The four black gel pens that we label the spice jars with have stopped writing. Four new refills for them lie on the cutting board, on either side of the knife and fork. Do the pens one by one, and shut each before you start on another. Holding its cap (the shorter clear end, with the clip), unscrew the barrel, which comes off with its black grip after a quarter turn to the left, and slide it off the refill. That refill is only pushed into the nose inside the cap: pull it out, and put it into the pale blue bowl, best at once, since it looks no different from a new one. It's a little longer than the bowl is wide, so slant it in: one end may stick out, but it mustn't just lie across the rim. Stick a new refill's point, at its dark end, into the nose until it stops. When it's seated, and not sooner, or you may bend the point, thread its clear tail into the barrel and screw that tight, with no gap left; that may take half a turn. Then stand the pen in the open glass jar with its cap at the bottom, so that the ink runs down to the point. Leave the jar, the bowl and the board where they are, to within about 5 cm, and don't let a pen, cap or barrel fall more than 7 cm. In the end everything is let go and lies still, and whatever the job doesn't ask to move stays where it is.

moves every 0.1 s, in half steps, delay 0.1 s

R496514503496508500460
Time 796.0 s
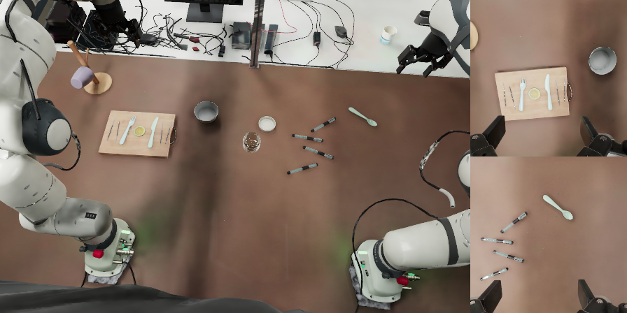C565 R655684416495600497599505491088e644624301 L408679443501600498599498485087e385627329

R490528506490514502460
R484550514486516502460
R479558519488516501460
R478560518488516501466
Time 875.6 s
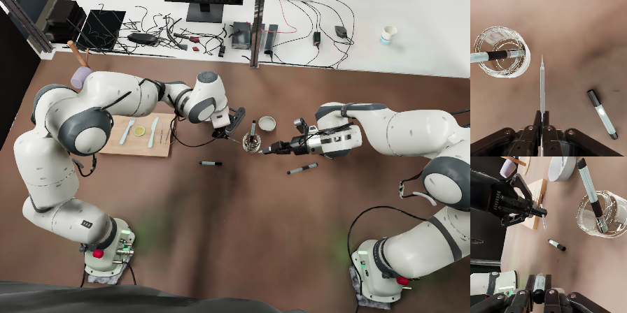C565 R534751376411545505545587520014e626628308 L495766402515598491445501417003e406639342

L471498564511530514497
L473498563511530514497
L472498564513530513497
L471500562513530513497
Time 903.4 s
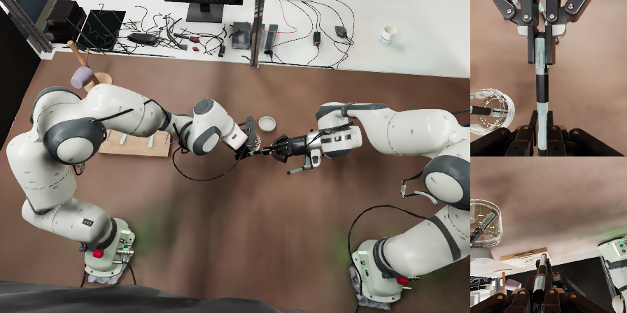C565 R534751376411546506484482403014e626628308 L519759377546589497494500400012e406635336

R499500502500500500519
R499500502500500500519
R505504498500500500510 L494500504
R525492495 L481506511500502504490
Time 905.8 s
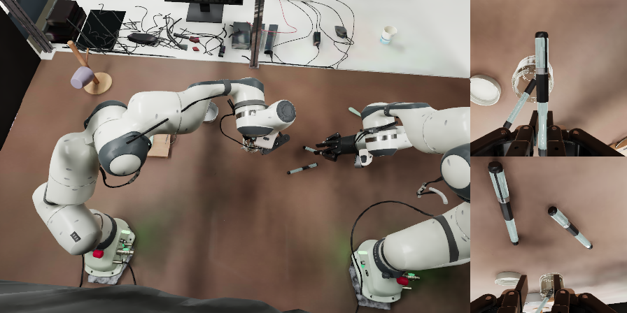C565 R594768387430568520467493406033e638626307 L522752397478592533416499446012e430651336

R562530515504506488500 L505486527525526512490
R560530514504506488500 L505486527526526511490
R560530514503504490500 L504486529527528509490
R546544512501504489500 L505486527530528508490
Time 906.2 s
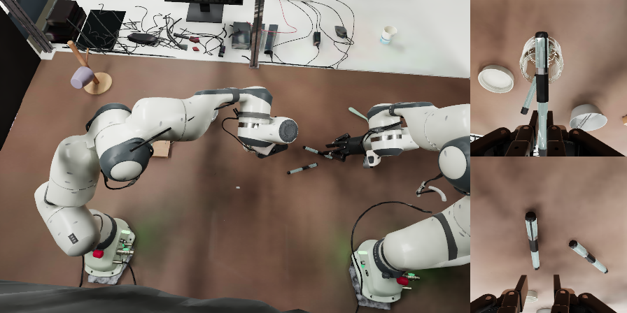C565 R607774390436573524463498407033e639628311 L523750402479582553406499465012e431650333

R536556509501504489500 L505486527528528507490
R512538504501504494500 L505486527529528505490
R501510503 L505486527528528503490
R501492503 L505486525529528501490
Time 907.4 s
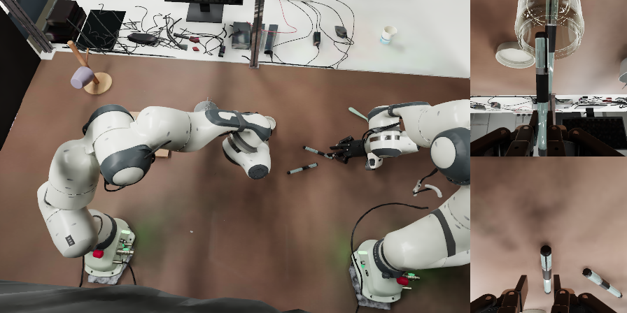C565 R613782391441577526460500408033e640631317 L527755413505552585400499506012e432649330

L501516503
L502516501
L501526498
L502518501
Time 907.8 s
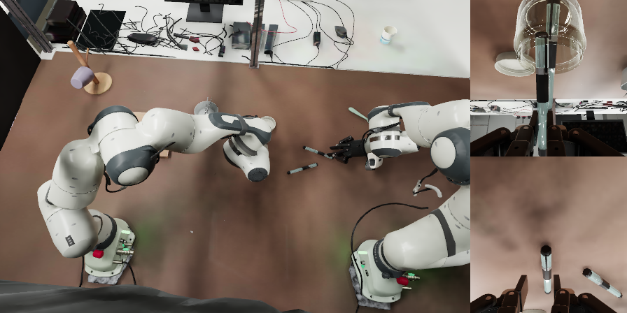C565 R613782391441577526460500408033e640631317 L527759413505552585400499506012e434651331

L501506503
L501504503
L499512502
L500514500
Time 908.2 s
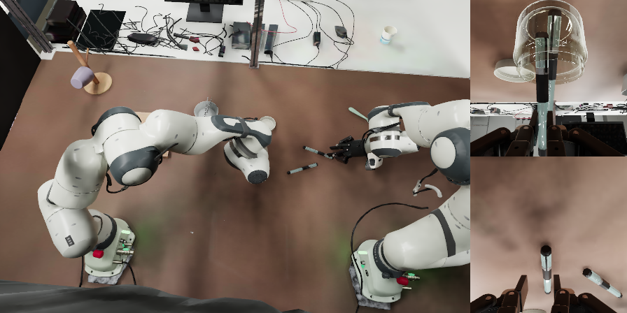C565 R613782391441577526460500408033e640631317 L527763412505552585400499506012e435653332

L501510503
L501510503
L501506503
hold
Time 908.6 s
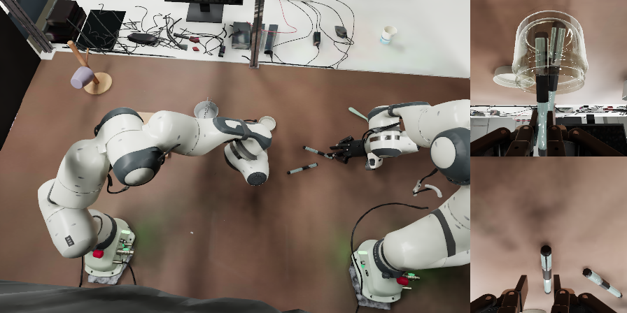C565 R613782391441577526460500408033e640631317 L527766412505552585400499506012e436655332

L501494503
L501496503
hold
hold
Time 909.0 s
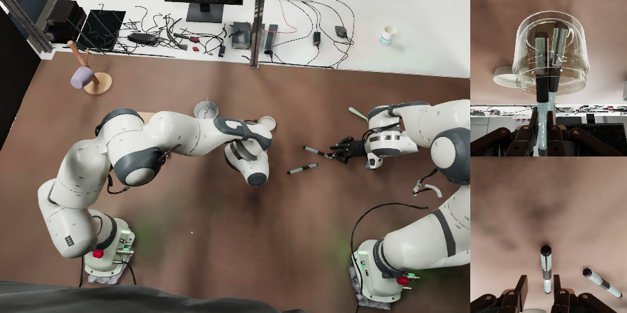C565 R613782391441577526460500408033e640631317 L527766412505551586400499506012e437655332

hold
R497508496 L499498502500500500514
R495518493 L499498502500500500514
R493526492 L500500500500500500514
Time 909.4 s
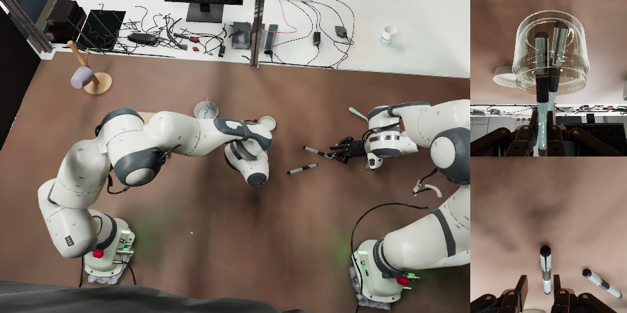C565 R613782391441577526460500408033e640631317 L527766412505551586400499506012e437655332

R494526495500498500500 L500500500500502500506
R496522500 L499492484
R499522502 L498482468
R499514502500500500468 L497476465491486500500
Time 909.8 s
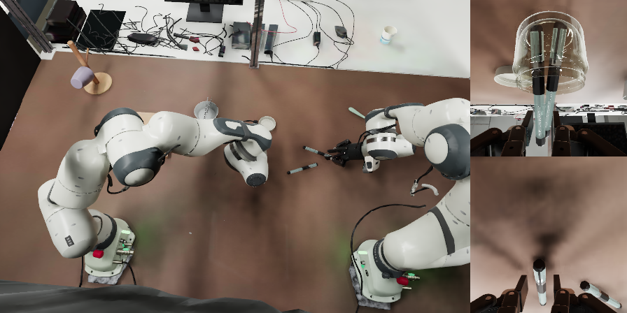C565 R612788389441577525461500408033e639634321 L527765411506551586400499507026e436654332

R499504502500500500468 L494478472484474501500
R499496502502500501471 L499480484477468502500
R499498497500500500480 L499484484478468500500
R499500497500502500487 L496486480477468497500
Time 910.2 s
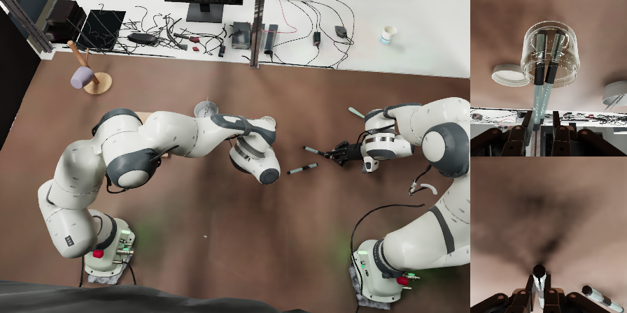C565 R612789390441577525461500408013e639635323 L526760405491560579401500489026e436652330

R501500498500502500488 L496488476477468497500
R495478497500500500488 L496486478478468496506
R490456497 L497486479478466496506
R468450493500496500490 L495490473479468494505
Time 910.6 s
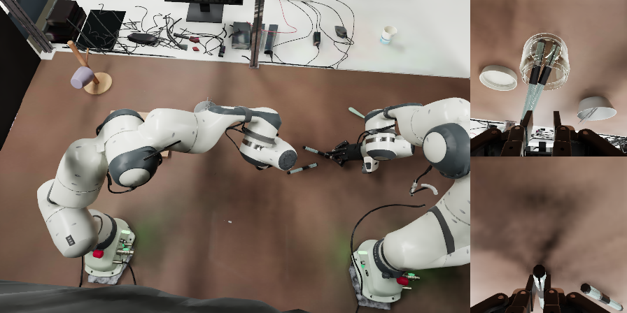C565 R611787390441576525461500408013e639634321 L525757401476572565406500465030e436654331

R451466487501494498490 L495490473478468491500
R437486482498492499490 L493490474479468489500
R437486487498494499490 L493492474479466489500
R440480490500494500490 L494494472481466488500
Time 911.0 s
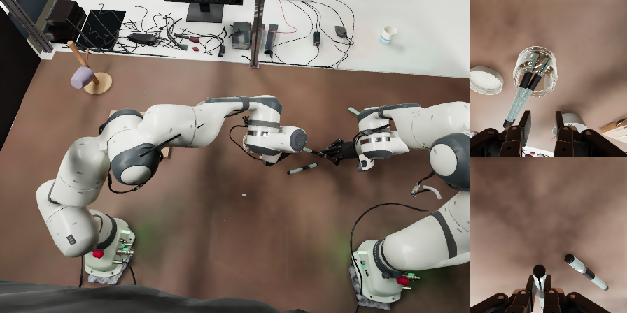C565 R602781387440576523465500406013e637630315 L523755396469581549416500446032e437656333

R441480488501494498490 L495494470482468487500
R438484485498494499490 L492492471483468485500
R439484488498494499490 L491490473484468483500
R438482489500494500490 L489490472484468483500
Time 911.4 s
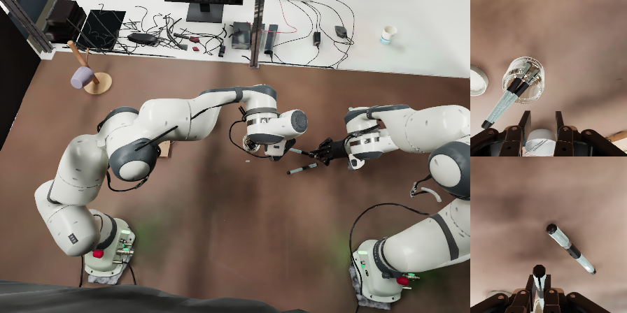C565 R588776384438577519471500404013e633628311 L522753390468590529434500425032e435655335

R440482490500494500490 L490492470485468481500
R439482488500494500490 L492492471487468480500
R439484488500494500490 L492492471489470481500
R438482489500494500490 L491492469490470479500
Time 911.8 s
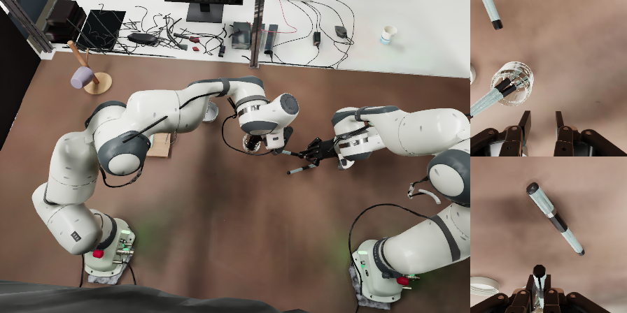C565 R575772382437576516476500403013e630628308 L520751384476596513454500411032e429650337

R438484489500494500490 L490492470490468479500
R438482489501492498490 L489500472491468478500
R439484488499492497490 L491506473493468479500
R437482487498494499490 L497520479496468478500
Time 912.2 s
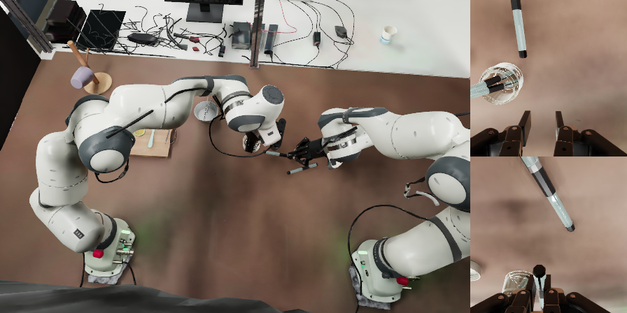C565 R564769379436576513481501402013e628627307 L518749380486599504474500403032e422644336

R438482489500494500490 L498524486497468479500
R440484490500494500490 L501518494498482486500
R440486490498494499490 L500506496498496495500
R464494496 L504494497
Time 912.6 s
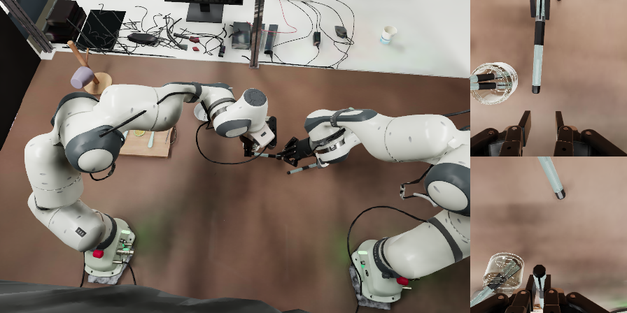C565 R551765377436576509486501401013e625628305 L517754377500600500494500400032e416639334

R471492499499496497490 L503494499
R473488500500496500490
R463484497500496500490
R475492496
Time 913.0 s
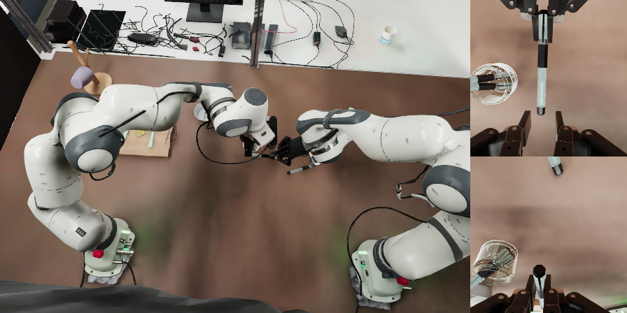C565 R542762376436576507490500400013e623628305 L518753377500600500494500400032e416639334

R482494500498498499490
R483492503
R483492503500498500490
R487494500
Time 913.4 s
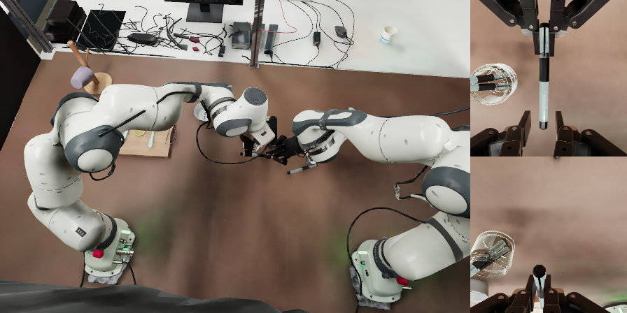C565 R538760376436576505492500400013e622628305 L518753377500600500494500400032e416639334

R487494500500498500490
R488494501
R488494501498498499490
R494498499
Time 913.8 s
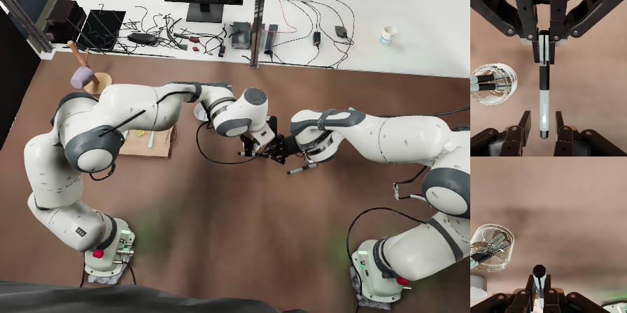C565 R536759376436576505493501400013e622628305 L518753377500600500494500400032e416639334

R496500500
hold
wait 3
L501510498
L501520498
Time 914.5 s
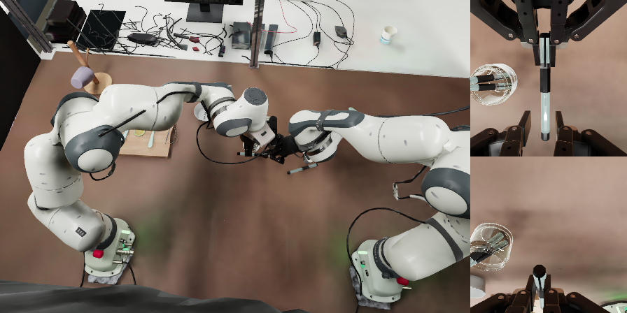C565 R535758376436577504494500400013e622628305 L518753377500600500494500400032e416639334

L503526499
L503526499503502499500
L502522501
L500522500
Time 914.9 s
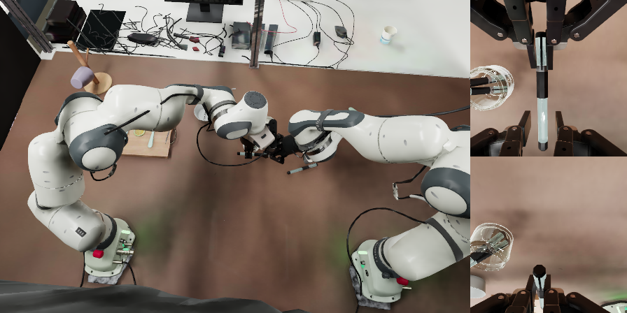C565 R535759376436577504493500400013e622628305 L518757376500600499493499400032e417641335

L498514504502500501468
L498506504502500501468
L501498503502500501471
L500498500502500501481
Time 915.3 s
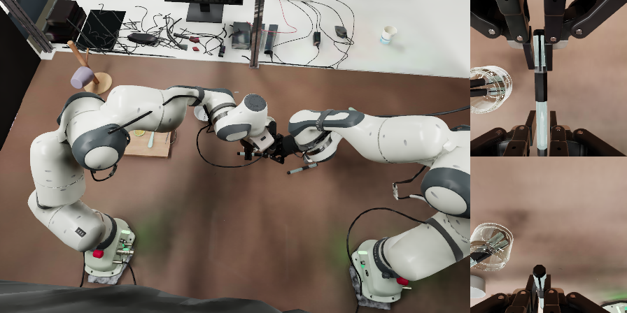C565 R535759376436577504493500400013e622628305 L518760376500600499493499400019e418642336

L500500500502498501488
L500500500501498498488
R500500500500500500520 L500500500501500498488
R500498500500500500520
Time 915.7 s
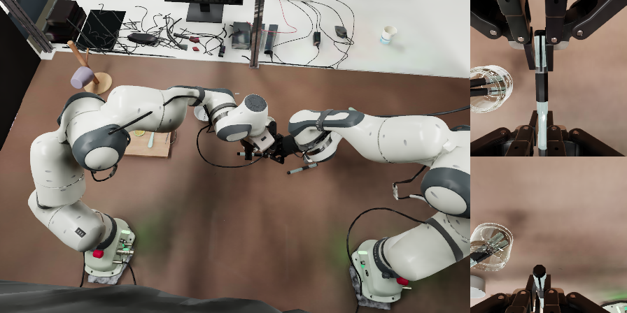C565 R535759376436577504493500400013e622628305 L518760376500600500493500400012e418641336

R496492498501500512520 L500500500500500487490
R496484500502500523511 L500500500497500474490
R499480502503500530500 L494502499496500467490
R501482503504500529500 L494502499496500467490
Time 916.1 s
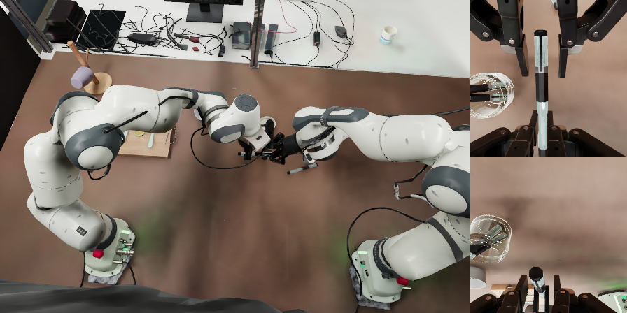C565 R534757376428570504493500400033e623628305 L519760377512599500493500400012e415639335

R496490498503500517500 L501500494499500479490
R496490498502500514500 L498502495498500481490
R495486497502500519500 L504496497498500477490
R500488500502500519500 L497500501497500479490
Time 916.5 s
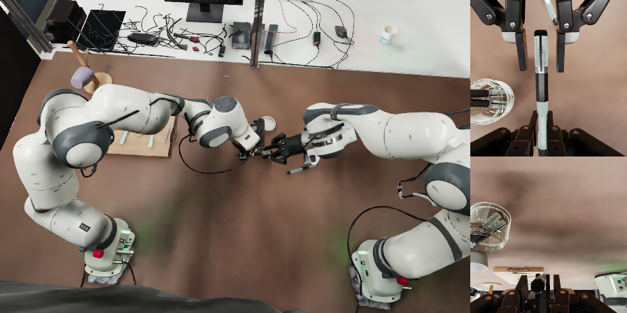C565 R533754376419559505494500400033e625628306 L519760376529596498493500400012e409636335

R504490502502500519500 L492504498498500481490
R494486499503500521500 L506496496499500475490
R497488501502500519500 L504498497497500479490
R504498500501500507500 L494506499498500490490
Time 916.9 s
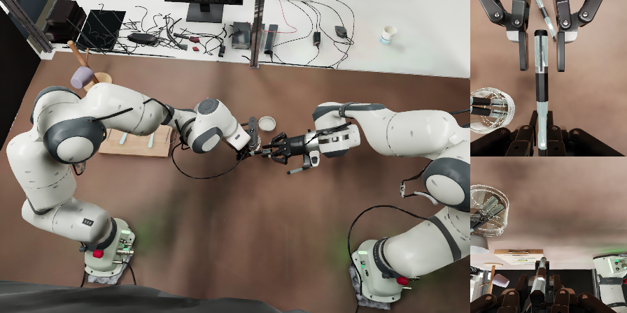C565 R533751375412547505494500400033e626628307 L519759376543590498494501400012e405635337

L503498499
R496498498 L506494496
hold
hold
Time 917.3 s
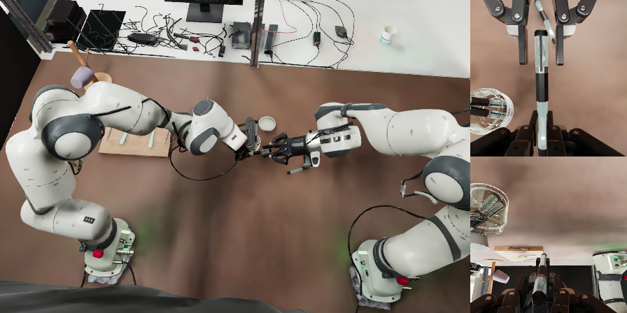C565 R533751376411545505494500400033e626628308 L519760376546589497493500400012e404636338

hold
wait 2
R502500501500502500493
R502500501500502500493
R501500498500500500470
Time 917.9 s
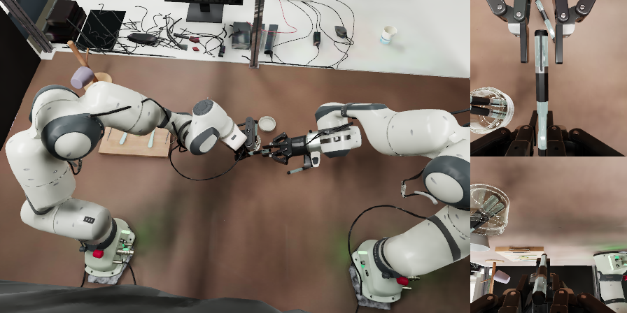C565 R533751376411546506493500400028e626628308 L519760376546589497494500400012e404636339

R500498500500500500475
R502500501500500500478
R500500500500500500487
R500500500500500500487
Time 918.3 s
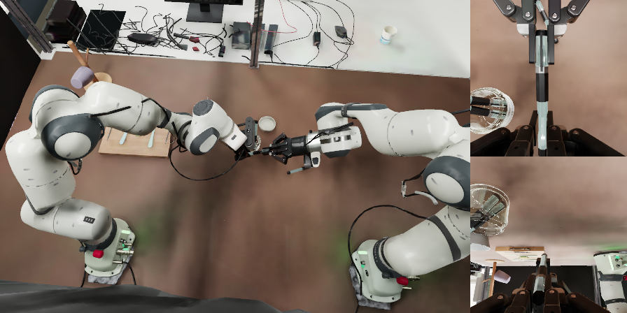C565 R533751376411546506493500400014e626628308 L519760376546589497494500400012e404636339

R500500500500500500487
R500500500528486498490
R500500500557470497490
R500500500578460496490 L499502502
R500500500589454495490 L497502501
R500500500592452495490
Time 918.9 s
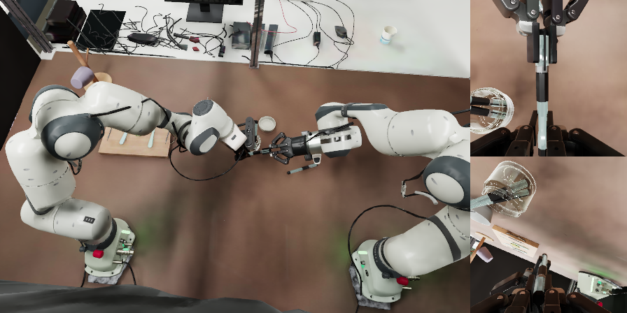C565 R533751376411545506517545412014e626628308 L519760376546589497494500400012e404636338

R500502500592452495490
R501502498592454495490 L499502502
R501502498594454495490 L497502501
R501502498588456495490
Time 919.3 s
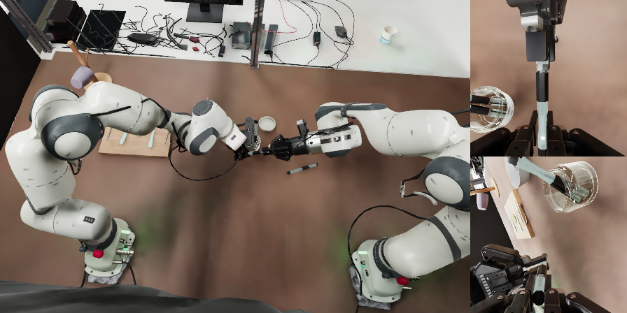C565 R533751376411545505542586472014e626628308 L518760376545589497494500400012e403636339

R501502498579460495490
R501502498542480496490 L488506501
R501502498509496500490 L479510503
L458520504
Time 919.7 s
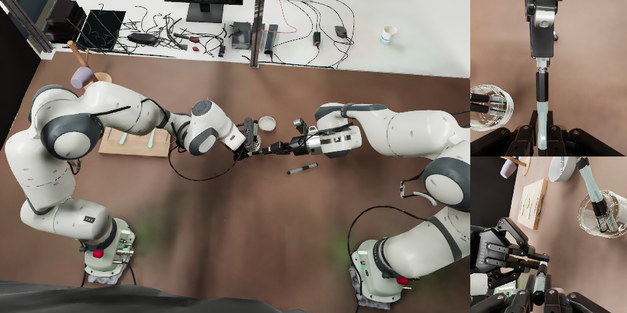C565 R533751376411545506546587520014e626628307 L517761376545589497494500400012e403636339

L448526501
L439530501
L439530501
L441530502
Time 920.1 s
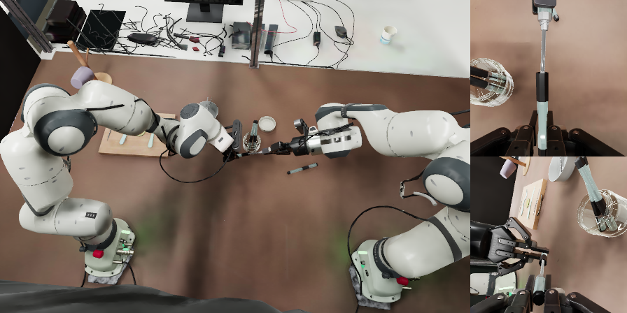C565 R533751376411545506546587520014e626628307 L506767377545589497494500400012e398635340

L442530500
L442532500500500513490
L441532502502500528490
L448530501503502539490
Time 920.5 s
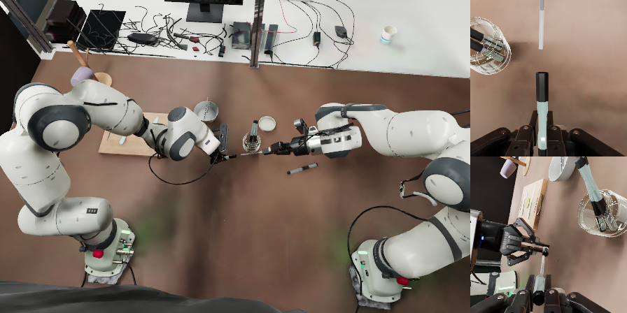C565 R533751376411545506545587520014e626628307 L492774378540592497494500400012e395635341

L450532502505500540490
L465528507504500524490
L470526510504500520490
L470526503502500523490
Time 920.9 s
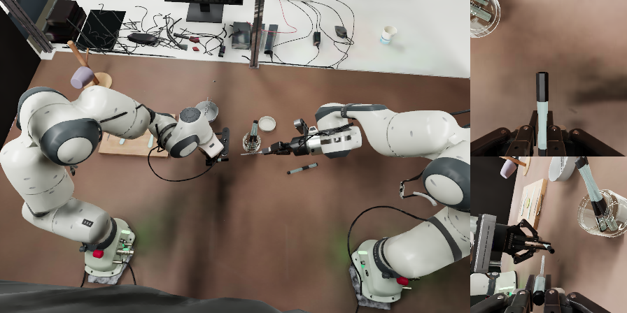C565 R533751376411545506545587520014e626628307 L484779378520598499493500400012e402633334

L469528505502498528490
L489516504502498514490
L491518504501500507490
L489520504
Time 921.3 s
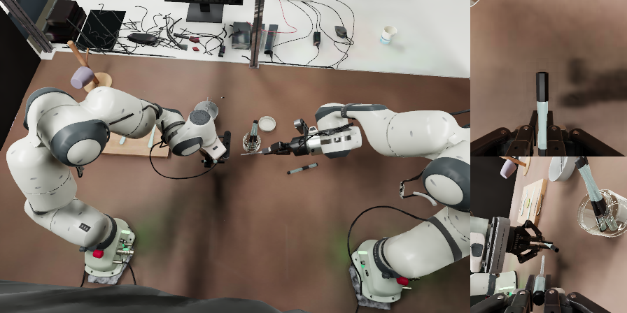C565 R533751376411545506545587520014e626628307 L478783378505600499494500400012e406634334

L493522501502500505490
L497518501
L496514503502500505490
L495514502
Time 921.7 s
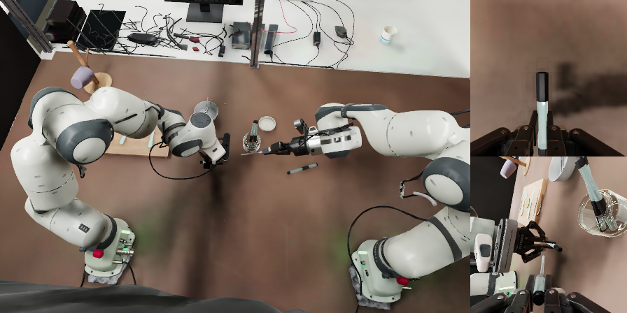C565 R533751376411545506545587520014e626628307 L476787379503600500493500400012e408636336

L496516504500500504490
L497514501
L499508502
hold
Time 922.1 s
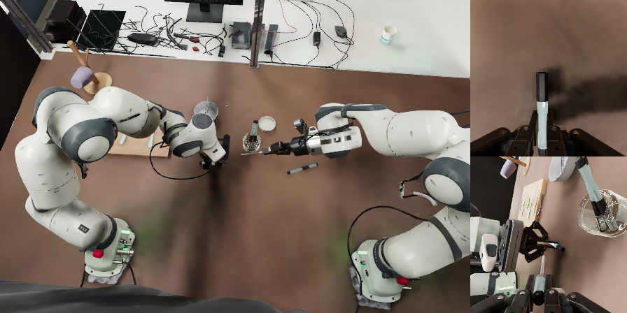C565 R533751376411545506545587520014e626628307 L475790379501600499493500400012e409637338

hold
hold
L502500501502500501516
L500500500502500501516
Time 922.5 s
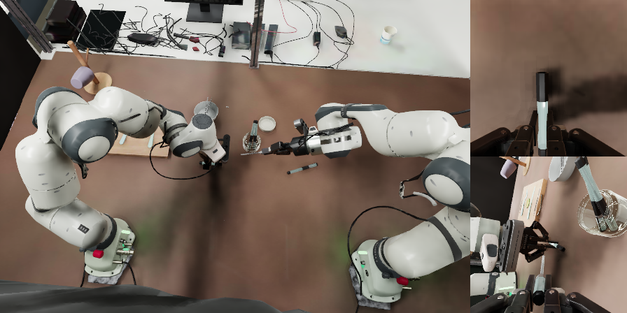C565 R533751376411545506545587520014e626628307 L475790379501600500493500400012e409637338

L500500500500500500516
L499500502500500500508
L506478501498500495500
L514454498497500487500
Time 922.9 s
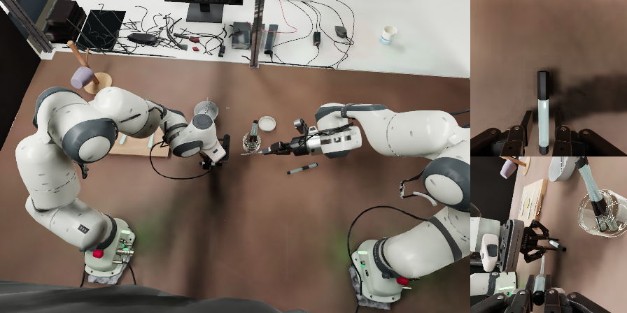C565 R533751376411545506545587520014e626628307 L476790379501600500493500400028e408637337

L534438495499500484500
L547442492499500484500
L566460488497500483500
L564468492496500485500
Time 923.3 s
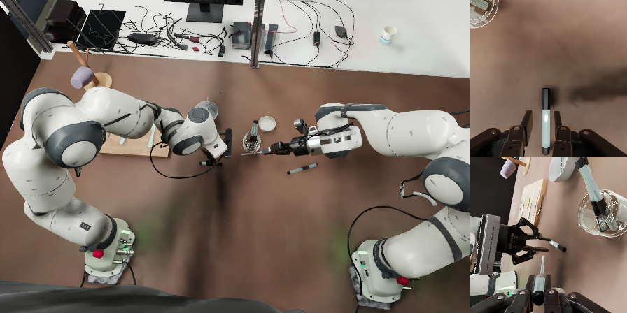C565 R533751376411545506545587520014e626628307 L482779379510599500494501400028e405633333

L562474497498500486500
L568478494496502485500
L570478495497502483500
L564476496497500483500
